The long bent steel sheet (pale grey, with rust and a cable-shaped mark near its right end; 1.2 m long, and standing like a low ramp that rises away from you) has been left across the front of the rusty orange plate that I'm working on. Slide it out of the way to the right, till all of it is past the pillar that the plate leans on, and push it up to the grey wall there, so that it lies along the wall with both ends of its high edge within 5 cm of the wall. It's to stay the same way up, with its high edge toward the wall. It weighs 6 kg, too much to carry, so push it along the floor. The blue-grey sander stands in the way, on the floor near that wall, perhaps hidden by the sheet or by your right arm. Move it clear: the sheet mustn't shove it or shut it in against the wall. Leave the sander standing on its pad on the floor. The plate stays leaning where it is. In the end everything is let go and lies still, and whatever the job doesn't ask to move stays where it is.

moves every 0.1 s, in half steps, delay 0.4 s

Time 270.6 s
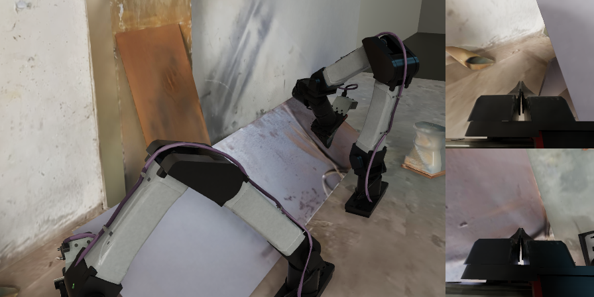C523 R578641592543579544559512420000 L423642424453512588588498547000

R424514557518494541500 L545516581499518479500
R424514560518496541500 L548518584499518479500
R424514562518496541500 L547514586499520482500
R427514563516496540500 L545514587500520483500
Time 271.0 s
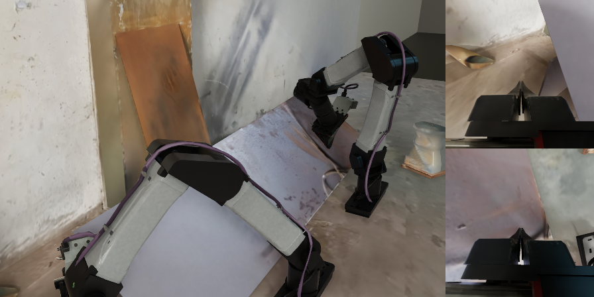C523 R578641592543579544561511421000 L423642424453513588588498547000

R427514563516494540500 L547514588500520483500
R427514563516494540500 L550514588502518484500
R425514564515494541500 L548512590502518484500
R426516561515494541500 L547512588502518484500
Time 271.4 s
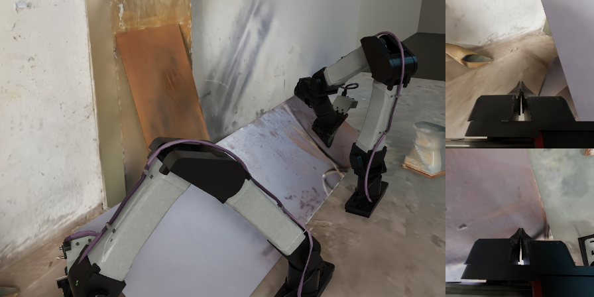C523 R579641594543578545561512421000 L424642425454514588588496547000

R500500500500500500500 L500500500500500500500
R500500500 L500500500
R496500490 L501502504
R493500493 L503502506
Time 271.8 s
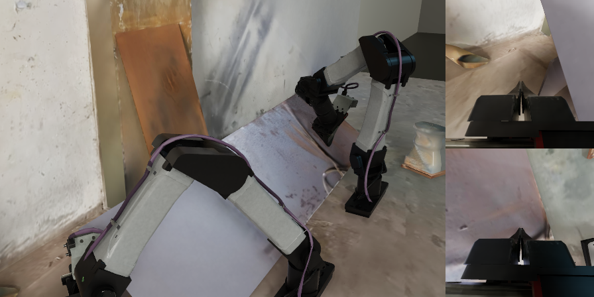C523 R580641597543578545560513421000 L426643427454515588588496547000

R492500491 L503502506
R473498509504500518500 L515506527500506494500
R453496526507502535500 L526510547499512490500
R441492534511500543500 L533512560500514486500
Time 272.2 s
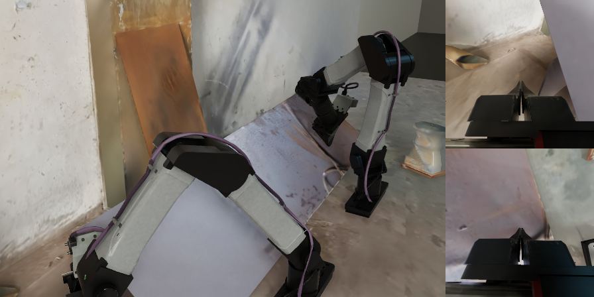C523 R580641597543578545560513421000 L426643427455515588588496546000

R430490540513498548500 L540514570502518484500
R426488544518496547500 L543514576502518482500
R421488548520494547500 L547514580503520480500
R423486553521494544500 L550514583503520480500
R423488555521494541500 L551514584503520480500
R426488558521494541500 L552514589505520482500
R426488561521492541500 L554514590505520482500
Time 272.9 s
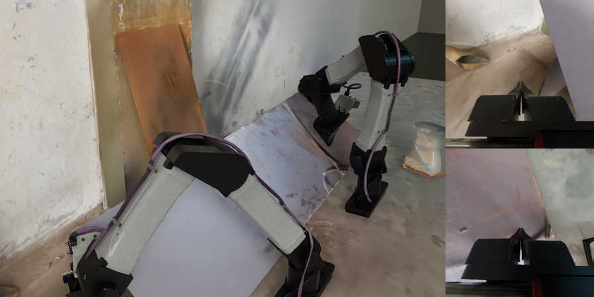C523 R580641597540581543557515419000 L426643427455515588589497546000

R425488564519492540500 L554512590503520483500
R427490563519492537500 L551512590504520485500
R430492560518490536500 L550512588503518486500
R431494556516490534500 L548512584503518486500
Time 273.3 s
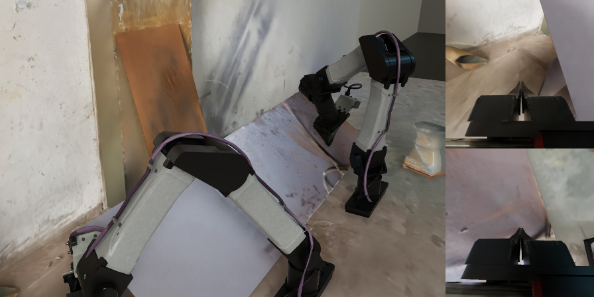C523 R579641598539581544557516419000 L427643428455516588589496546000

R431494556516490534500 L548512584503518486500
R433494554514490534500 L547512586503520486500
R434496553512490533500 L547512586504518487500
R436498554512490533500 L548512584504518487500
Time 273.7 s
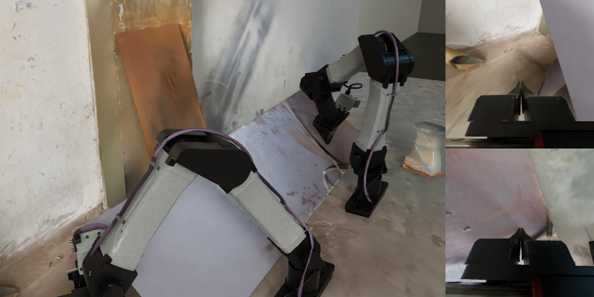C523 R579640601538581545556519419000 L428643430455516588589495546000

R436498554514490531500 L548512584504518487500
R437500550514488531500 L548512584504520487500
R437500550514488531500 L547512583504520487500
R438500551514490531500 L550512583506520486500
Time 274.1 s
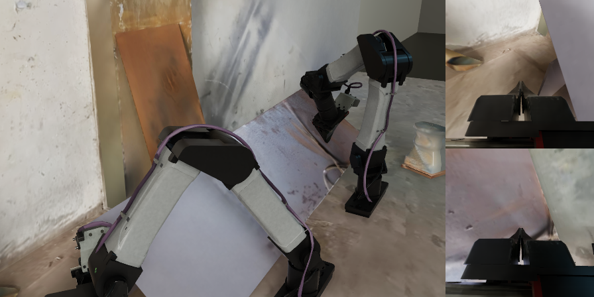C523 R579640603537581546556520420000 L429643431456516588589495545000

R438502554512490530500 L551512584506518486500
R438502554512490530500 L554512587507518487500
R440502556514490531500 L554512587507518487500
R440504553514490531500 L551512587507520487500
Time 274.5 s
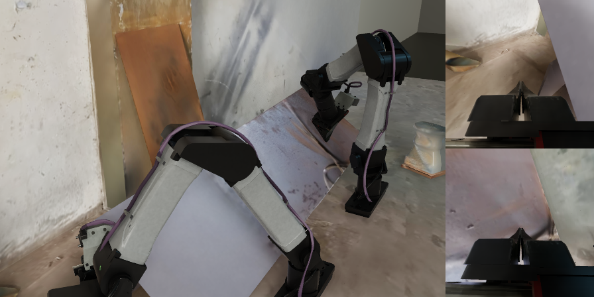C523 R579640604536581546557520420000 L430643432456516588589495545000

R440504547512490530500 L551512584507520487500
R440506547511490528500 L551512584509520486500
R441506549511490528500 L554512584509520486500
R443506550511490528500 L555512586509520486500
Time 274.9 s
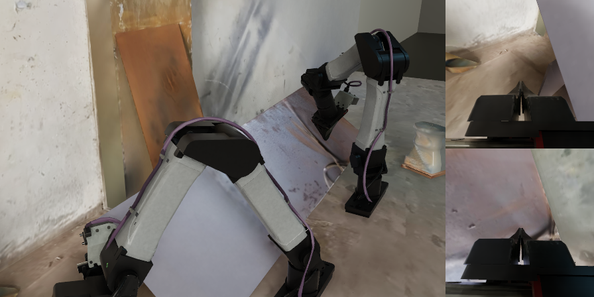C523 R579639607535581547557521420000 L431643434456516589589496545000

R443508550511490528500 L555512586509520486500
R443508550511490528500 L557512587509520486500
R443510550511490528500 L558512586509518483500
R443510547511490528500 L558512586509518483500
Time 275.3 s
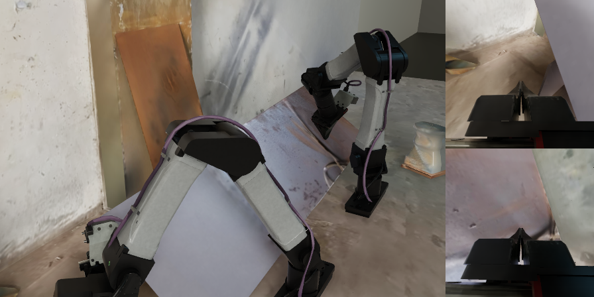C523 R579639609535581547557521421000 L431643435457516589590497544000

R443512547509490527500 L558512586510520485500
R443512544508490528500 L557512584510520485500
R443512544508490528500 L557512584510520485500
R443514544508490528500 L558512586512520486500
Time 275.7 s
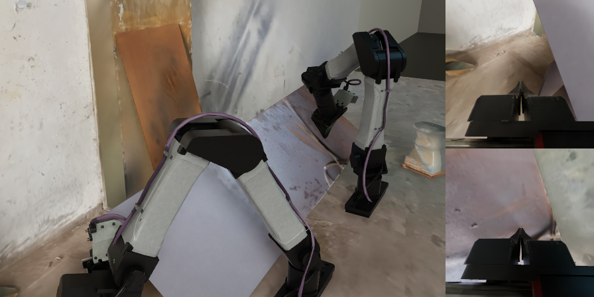C523 R579639611535581548557522421000 L433643437457517589590497544000

R443514544508490528500 L558512586512520486500
R444516543508490528500 L560512584512520486500
R444516543507490527500 L560512584512522486500
R444516543507488527500 L561512586512522486500
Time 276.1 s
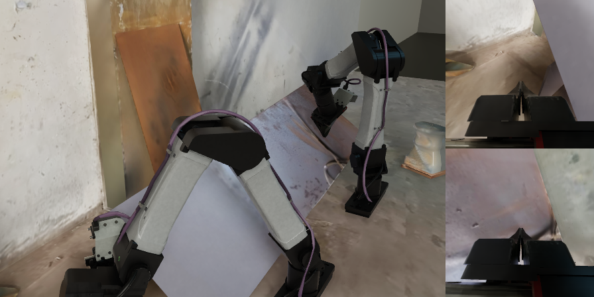C523 R579639613534581548558522421000 L433643438457517589590498544000

R444518543507488527500 L561512586512522486500
R444518543508490528500 L564512586512522486500
R444518543508490526500 L564512586513522485500
R500500500500500500500 L500500500500500500500
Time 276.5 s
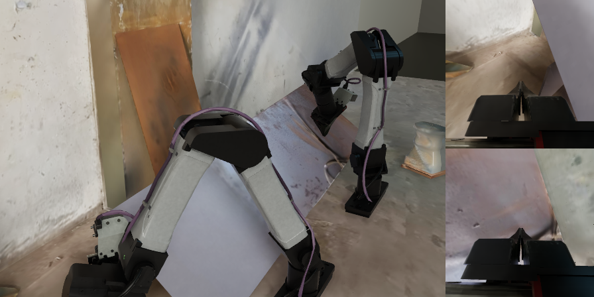C523 R579639615534581548558522421000 L434643439458517589590498543000

R500500500 L500500500
R499500490 L497502497
R496500490
R474502508503516506500 L514504520503508494500
